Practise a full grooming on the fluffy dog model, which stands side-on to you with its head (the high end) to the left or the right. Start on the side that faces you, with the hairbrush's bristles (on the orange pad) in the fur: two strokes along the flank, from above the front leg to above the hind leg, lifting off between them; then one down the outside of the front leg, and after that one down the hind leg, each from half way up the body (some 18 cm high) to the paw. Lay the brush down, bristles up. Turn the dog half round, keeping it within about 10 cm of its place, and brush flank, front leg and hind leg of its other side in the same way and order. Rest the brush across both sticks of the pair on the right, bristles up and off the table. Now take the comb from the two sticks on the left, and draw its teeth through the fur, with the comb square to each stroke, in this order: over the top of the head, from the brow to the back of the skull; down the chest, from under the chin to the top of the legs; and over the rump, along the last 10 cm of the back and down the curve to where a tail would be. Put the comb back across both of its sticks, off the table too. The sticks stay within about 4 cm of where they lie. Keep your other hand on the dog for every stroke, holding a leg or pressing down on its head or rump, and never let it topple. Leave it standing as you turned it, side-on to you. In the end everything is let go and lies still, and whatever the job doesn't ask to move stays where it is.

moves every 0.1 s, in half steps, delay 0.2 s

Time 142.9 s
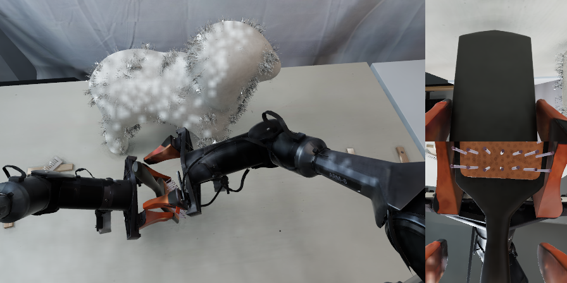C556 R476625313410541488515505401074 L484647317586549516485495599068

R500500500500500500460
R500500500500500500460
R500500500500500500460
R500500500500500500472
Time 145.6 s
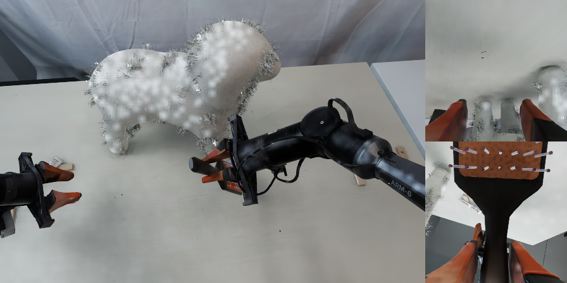C556 R506628323425566507514526404022 L429650324559570540446498584044

R676566542499508437490 L347526538498450498500
R674562543493510440490 L378520531500458498500
R673564545490512442490 L402514524502466500500
R675560550490514444490 L439508515502478500500
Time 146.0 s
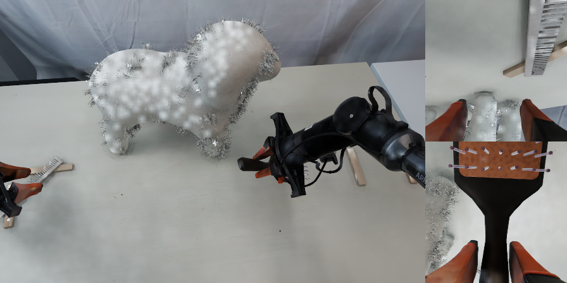C556 R533638330451586513518524405022 L404655330548570553426501567044

R676554552492514446490 L464504509500486502500
R679548550491516450490 L481502505500492502500
R681544549491518452490 L485500506500494502500
R681540545491518454490 L487500506
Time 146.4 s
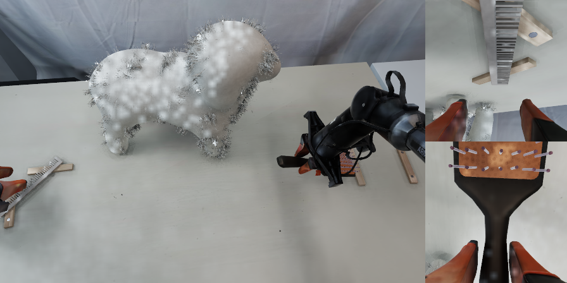C556 R559647338478597510517514402022 L395656332543569558419501559044

R682538541491516454490 L487500506
R670534537492514458490 L489500504
R659530533494512461490 L493502503
R629522527496510469490
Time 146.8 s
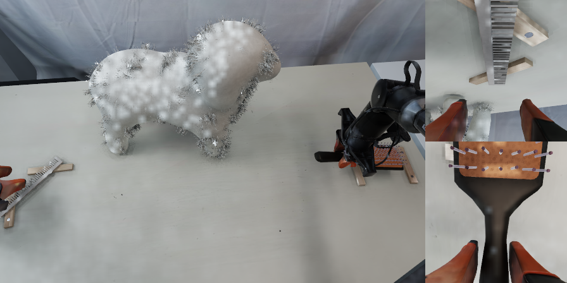C556 R587654346502600505511505401022 L395656332542570558418500558044

R604516521498506473490
R565508513500504484490
R539504510501502490490
R521500507503500492490
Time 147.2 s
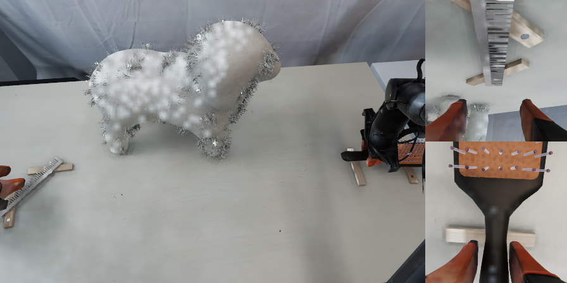C556 R605658349517599500506499400022 L394657332541570559418500557044

R517500507503500494490
R515500506503500494490
R515500506
R514498504
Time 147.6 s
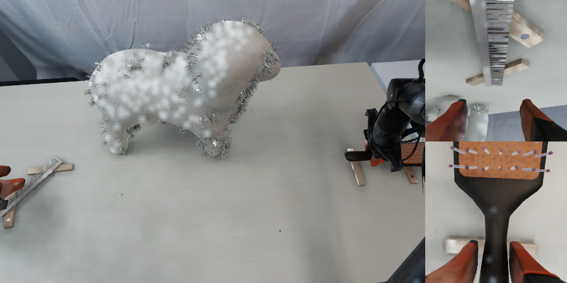C556 R607659349518598500506499400022 L394657332541570559418500557044

R510498503
R506500501
hold
hold
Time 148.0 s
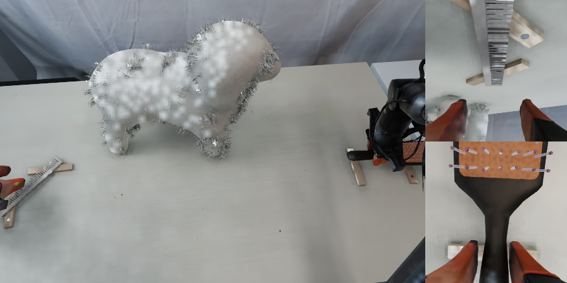C556 R608659350520598501506500400022 L394657332541570559418500557044

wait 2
R500526498497500504490
R502550498497498506490
R502558498
R500556498
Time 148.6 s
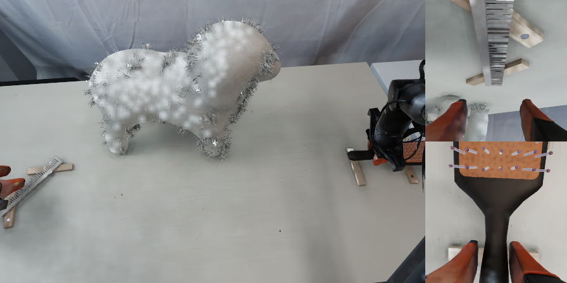C556 R609660350520598501506500400022 L394657332541570559418500557044

R496546497
R494540497
R495526495
R495516493
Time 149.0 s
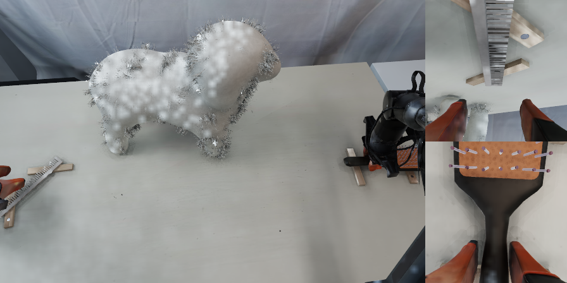C556 R610668351519598501506500400022 L394657332541570559418500557044

R497508493498500500530
R497506493498500500530
R495504491498500500524
R495506491498500502505
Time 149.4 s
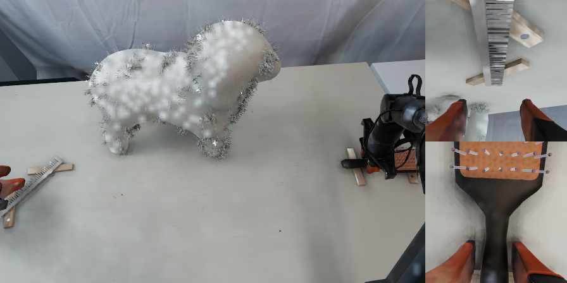C556 R610670351519598502507500400037 L394657332541570559418500557044

R495504493
R496502497
R496500499
R494472497
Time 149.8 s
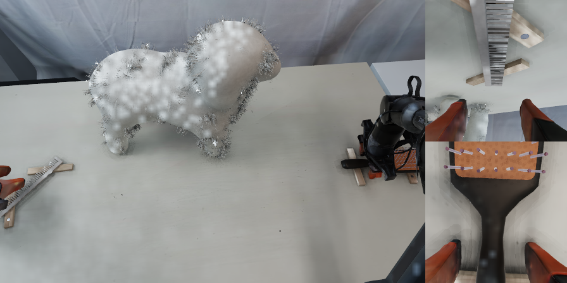C556 R610671350519598501506500400051 L394657332541570559418500557044

R494444497
R492426499
R492420501
R493444503
R495468503
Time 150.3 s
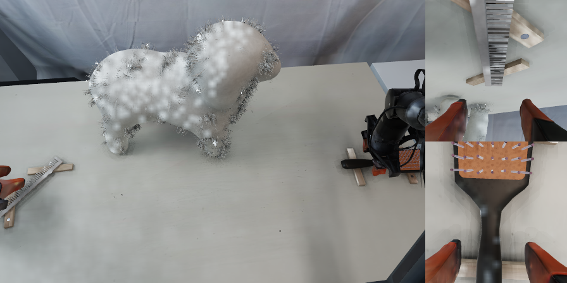C556 R610664350519598501506500400051 L394657332541570559418500557044

R495484503
R495488503
R497488506
R497490506
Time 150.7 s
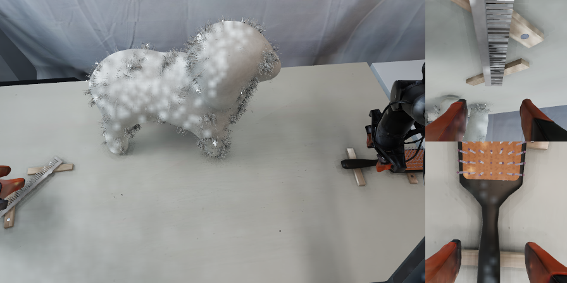C556 R610660350519598500505499400051 L394657332541570559418500557044

R497494504
hold
hold
hold
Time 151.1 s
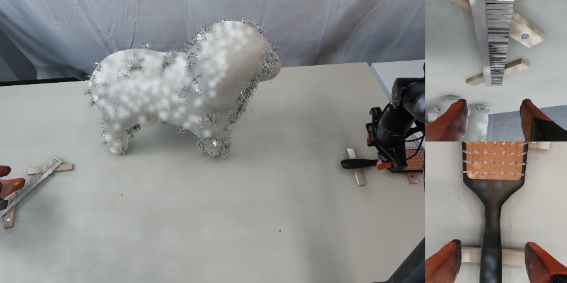C556 R609659350519598501506500400051 L394657332541570559418500557044

hold
L504522501498498500500
L508546501
L511558508
L518556515
L514546516
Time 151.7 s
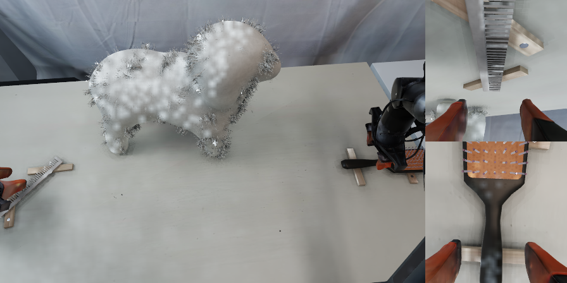C556 R609658350518598501506500400051 L394660333540570559417501555044

L508538511
L505536505
L506534501
L506524501
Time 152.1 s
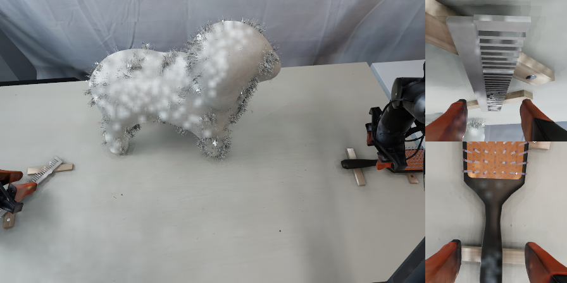C556 R609658350518598501506500400051 L395668335540570559417501555044

L506514499
L508506497
L508504497
L508504497500502500460
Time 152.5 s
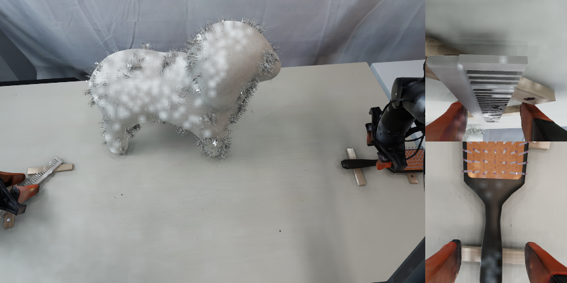C556 R609658350518598501506500400051 L395671335540570559417501555044

L508504497500502500460
L509504495500502500471
L507504495500502500474
L505504497498502500474
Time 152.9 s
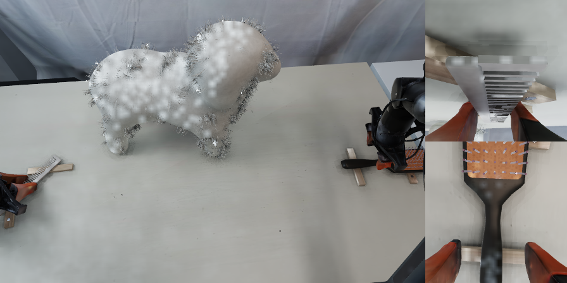C556 R609658350518598501506500400051 L395671336540570560417500555026

L505504497498502500474
L505504497
L503504496
L503504496
L503502496
L503502496
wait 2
R481506503503484496540 L497478492496498499490
R463512507503466492540 L496452483494496497490
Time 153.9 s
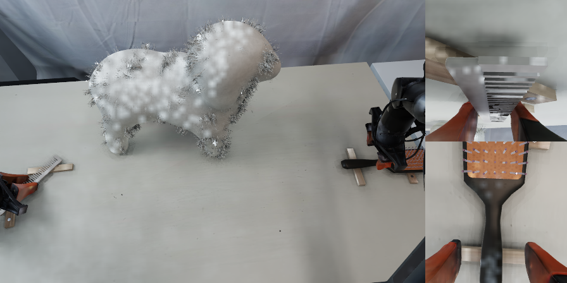C556 R609658350518598501506500400051 L395671336540570560417500556026

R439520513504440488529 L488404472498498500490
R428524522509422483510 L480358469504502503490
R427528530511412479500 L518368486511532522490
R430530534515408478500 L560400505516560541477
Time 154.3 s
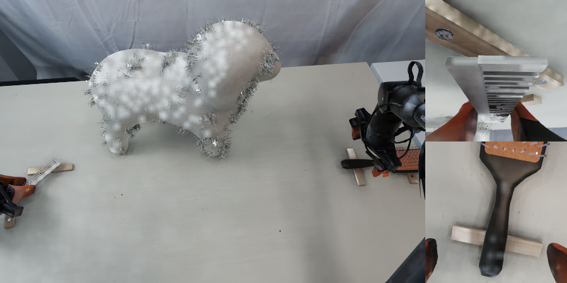C556 R602660351521598506526501403093 L396665331541572556418503556025

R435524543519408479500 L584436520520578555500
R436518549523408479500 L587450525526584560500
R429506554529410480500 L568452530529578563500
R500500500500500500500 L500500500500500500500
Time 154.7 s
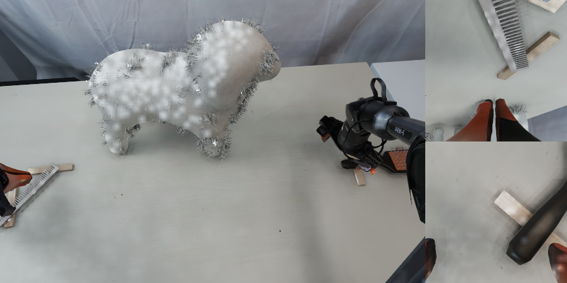C556 R590664357523594526569503428094 L406652330542578546440486579000

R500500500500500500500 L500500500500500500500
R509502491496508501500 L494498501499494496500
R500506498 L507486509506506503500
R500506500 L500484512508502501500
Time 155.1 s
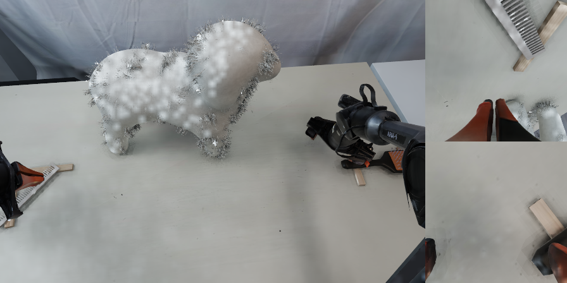C556 R586664360521592534580504440094 L411652329541582540456479587000

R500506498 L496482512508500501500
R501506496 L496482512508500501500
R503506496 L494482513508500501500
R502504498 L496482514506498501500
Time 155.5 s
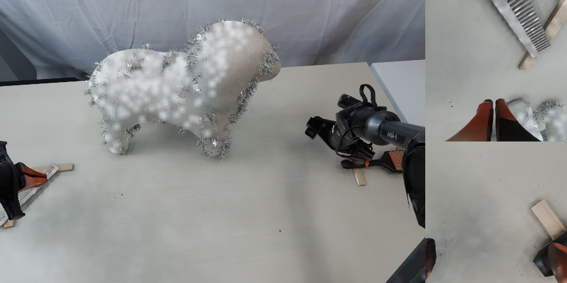C556 R586664360521591535581504441094 L412653329542582539458479589000

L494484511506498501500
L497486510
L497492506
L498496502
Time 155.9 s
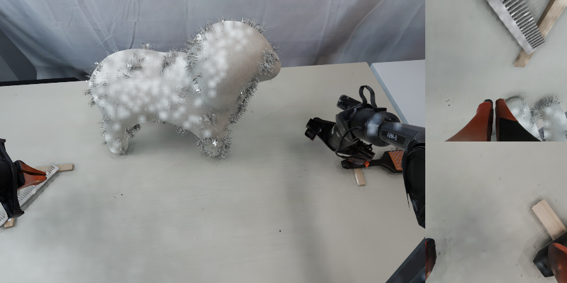C556 R586664360520591535581504442094 L412651330541582540459477588000

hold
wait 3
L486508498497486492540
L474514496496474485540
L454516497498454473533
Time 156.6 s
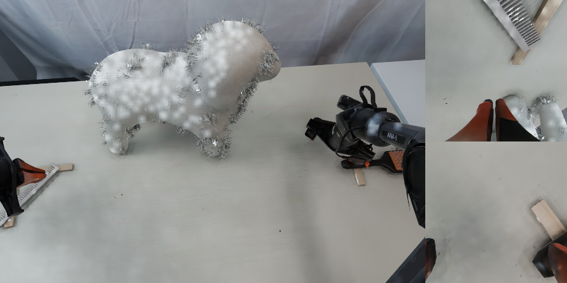C556 R586664360521591535582504442094 L412651331541581542458476588005

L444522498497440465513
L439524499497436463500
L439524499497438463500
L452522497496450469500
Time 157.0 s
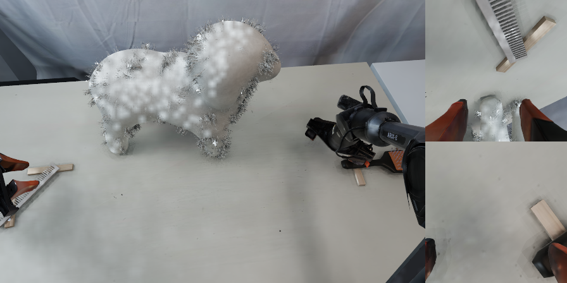C556 R586664360521591535581504442094 L404651331540575552436483575043

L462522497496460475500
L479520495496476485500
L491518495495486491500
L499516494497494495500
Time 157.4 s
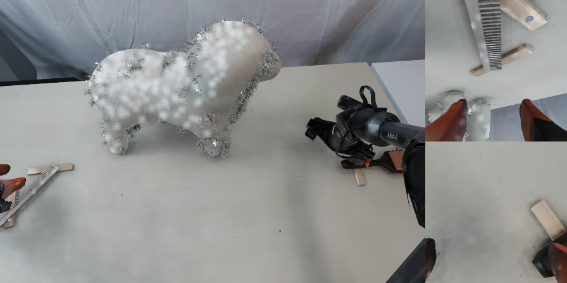C556 R586664360521591535581504442094 L396652331536569563417493555043

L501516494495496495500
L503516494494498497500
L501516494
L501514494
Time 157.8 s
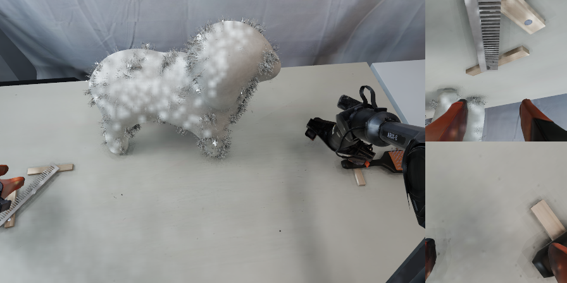C556 R586664360521591535581504442094 L396652331535569564415495552043

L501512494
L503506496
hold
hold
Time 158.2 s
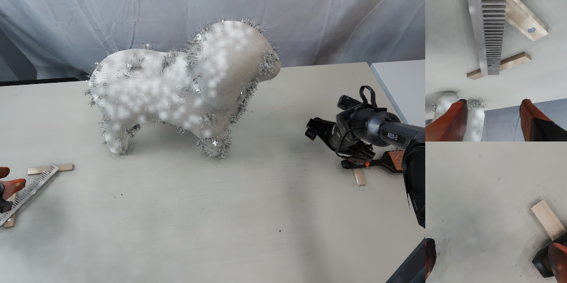C556 R586664360521591535581504442094 L396654330535569563414497551043

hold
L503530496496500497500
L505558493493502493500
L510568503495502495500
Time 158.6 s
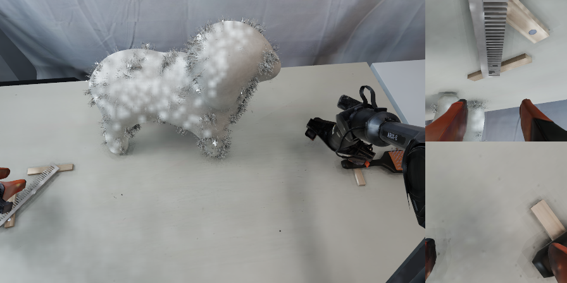C556 R586664360521591535581504442094 L396655330535570562414497551043

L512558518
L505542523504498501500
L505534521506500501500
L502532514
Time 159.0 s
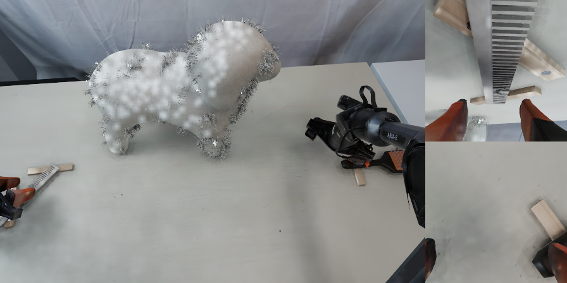C556 R586664360521591535581504442094 L397665330537571559414502551043

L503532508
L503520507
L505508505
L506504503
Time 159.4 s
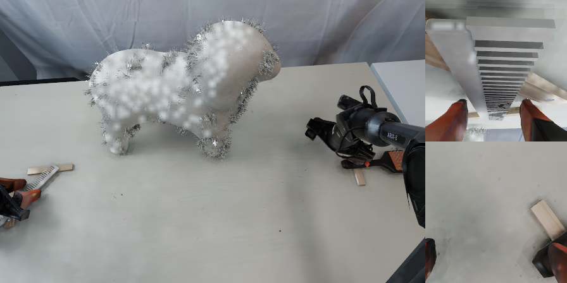C556 R586664360521591535581504442094 L397671332537570561414501551043

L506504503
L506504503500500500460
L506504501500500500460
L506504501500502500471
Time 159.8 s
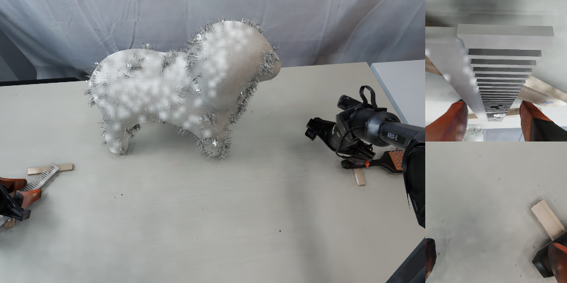C556 R586664360521591535581504442094 L397671332537570561414500551036

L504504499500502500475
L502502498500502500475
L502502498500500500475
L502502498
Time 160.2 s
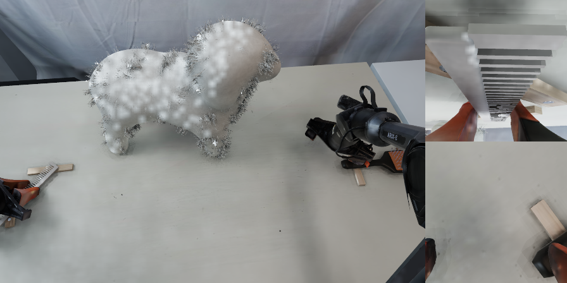C556 R586664360521591535581504442094 L397671332537570562414500551026

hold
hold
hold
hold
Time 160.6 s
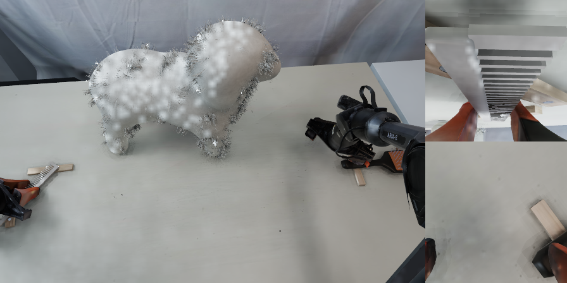C556 R586664360521591535581504442094 L397671332537569562414500551026

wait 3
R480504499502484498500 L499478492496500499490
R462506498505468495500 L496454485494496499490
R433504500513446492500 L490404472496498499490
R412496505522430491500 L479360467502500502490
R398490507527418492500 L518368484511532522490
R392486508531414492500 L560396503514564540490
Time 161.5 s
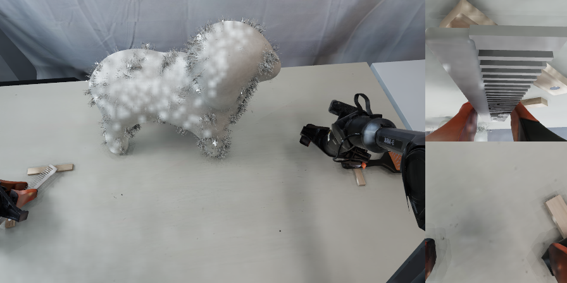C556 R581667359516590540590503457094 L398665329537572559414503551026

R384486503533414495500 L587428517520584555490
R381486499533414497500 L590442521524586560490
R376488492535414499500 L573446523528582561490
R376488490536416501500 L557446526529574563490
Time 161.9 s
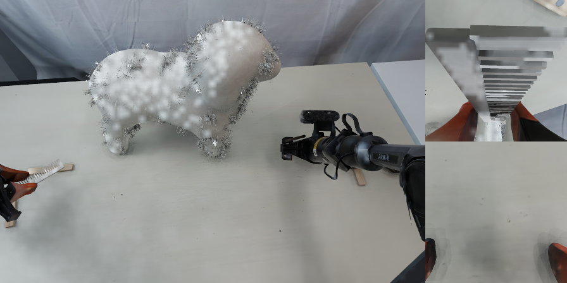C556 R566667359497583555600502503094 L408652328540577549436485576026

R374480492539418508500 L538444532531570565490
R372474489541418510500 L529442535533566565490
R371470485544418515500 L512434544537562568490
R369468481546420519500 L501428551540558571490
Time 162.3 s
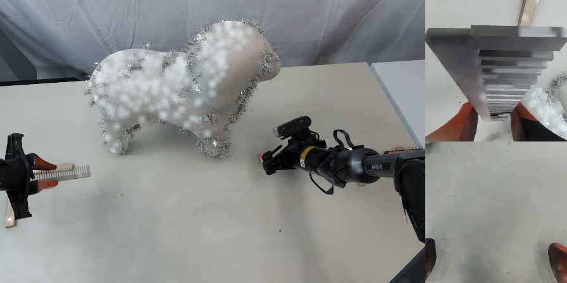C556 R547665358468571562589499546094 L420648330536584541484462591026

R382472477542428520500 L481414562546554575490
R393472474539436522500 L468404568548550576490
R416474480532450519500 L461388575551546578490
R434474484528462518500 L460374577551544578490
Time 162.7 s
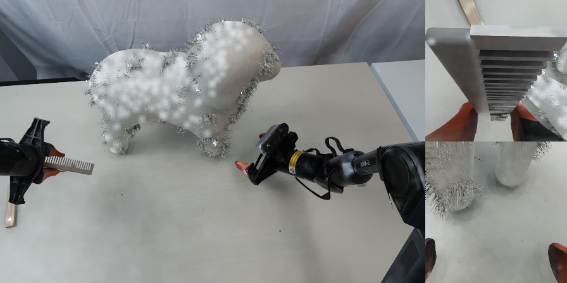C556 R529662355437554556563492578094 L422641336519587546531450581026

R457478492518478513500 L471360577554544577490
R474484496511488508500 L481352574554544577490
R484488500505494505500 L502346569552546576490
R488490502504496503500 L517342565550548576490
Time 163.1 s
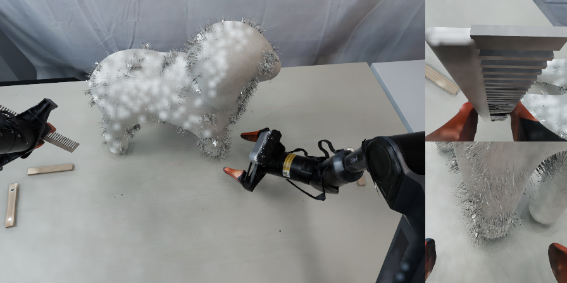C556 R520660353424542549548486587094 L419628347500578562570455556026

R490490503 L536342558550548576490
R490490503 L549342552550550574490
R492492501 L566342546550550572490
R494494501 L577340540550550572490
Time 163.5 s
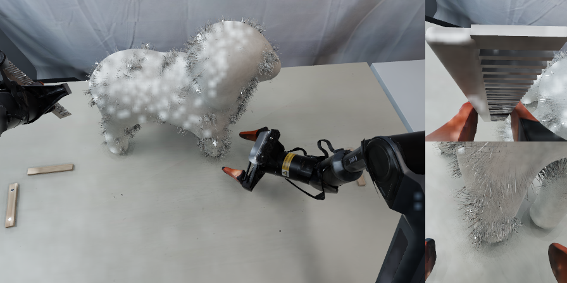C556 R520660353423541549547485587094 L423612356493562578595481524026

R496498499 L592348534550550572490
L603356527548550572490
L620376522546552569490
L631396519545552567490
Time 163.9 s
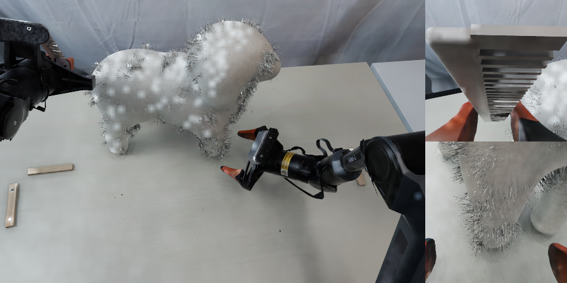C556 R519659353422540548546485587094 L438595363499543590598519493026

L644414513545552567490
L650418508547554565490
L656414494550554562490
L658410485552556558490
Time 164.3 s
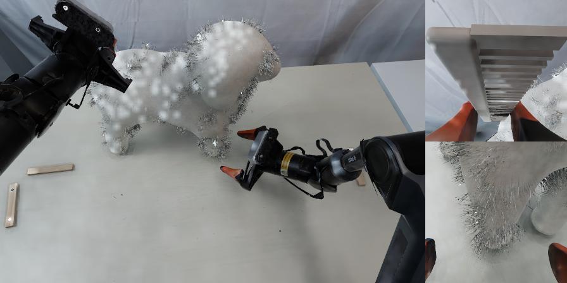C556 R519659353422540548546485587094 L460586366516527595577558471026

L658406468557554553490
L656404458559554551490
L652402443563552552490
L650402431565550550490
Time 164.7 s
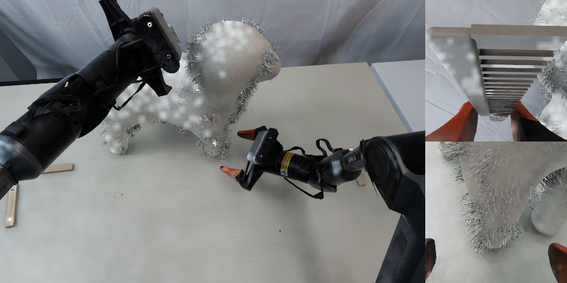C556 R519659353422540548546485587094 L488579364540514591541586469026

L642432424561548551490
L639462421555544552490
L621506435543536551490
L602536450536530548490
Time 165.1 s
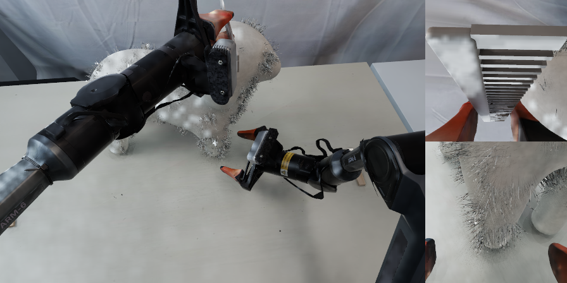C556 R519659353422540548546485587094 L514572354564504577505599491026

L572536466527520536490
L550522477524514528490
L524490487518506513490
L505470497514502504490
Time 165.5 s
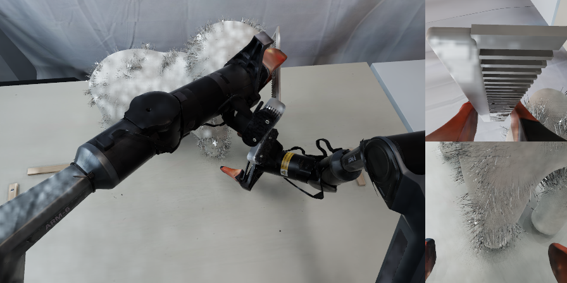C556 R519659353422540548546485587094 L531584346575513565476597509026

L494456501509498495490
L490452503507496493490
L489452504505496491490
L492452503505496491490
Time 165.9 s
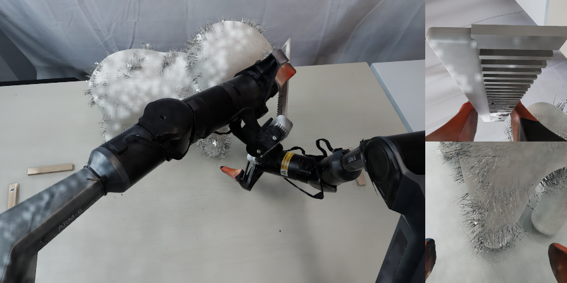C556 R519659353422540548546485587094 L534587344576516562469594514026

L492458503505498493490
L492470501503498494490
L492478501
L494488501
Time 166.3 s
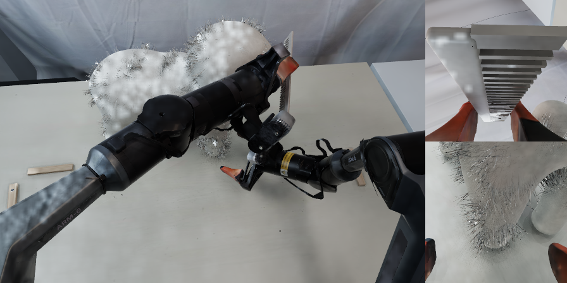C556 R519659353422540548546485587094 L535584344577513563471595516026

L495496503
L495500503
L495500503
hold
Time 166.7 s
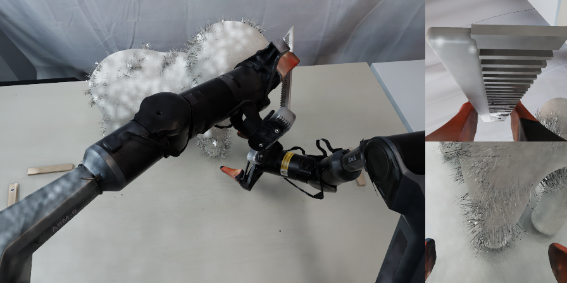C556 R519659353422540548546485587094 L534581344577512563473595516026

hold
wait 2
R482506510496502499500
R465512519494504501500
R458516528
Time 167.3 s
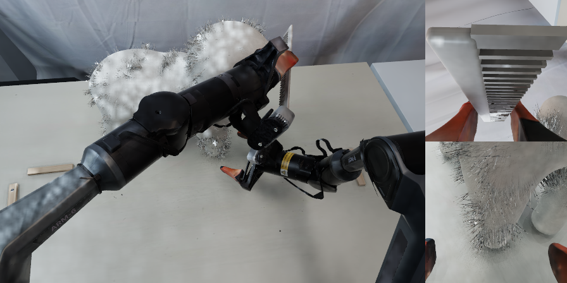C556 R518659353422540548546485588094 L534581344577511563473595516026

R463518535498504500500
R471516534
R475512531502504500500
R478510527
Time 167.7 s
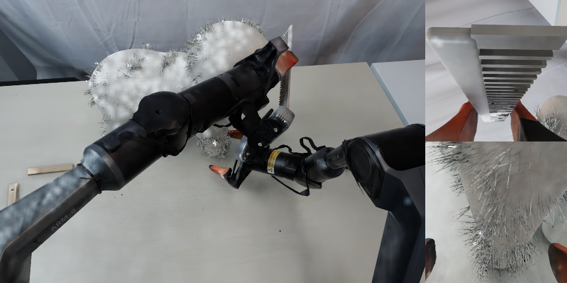C556 R511662356421540547545486588094 L534581344577511563473595516026

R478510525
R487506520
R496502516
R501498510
